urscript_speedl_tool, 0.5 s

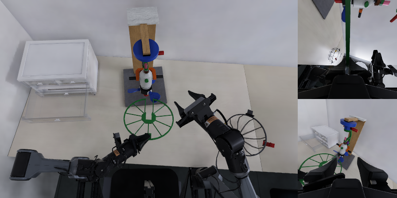R 142 635 256, -48 42 77, 79 -19 59, 59. L 5 793 143, 79 20 57, 1 -95 32, 5. Camera 1088, 2 93 37, 100 -2 0

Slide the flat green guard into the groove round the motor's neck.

speedl(in_tool([-0.006, 0.000, 0.055, 0.06, -0.10, 0.70]), a=5) # right
rq_move(102) # right
speedl(in_tool([0.033, -0.007, 0.053, -0.01, 0.14, 0.06]), a=5) # left
rq_move(255) # left
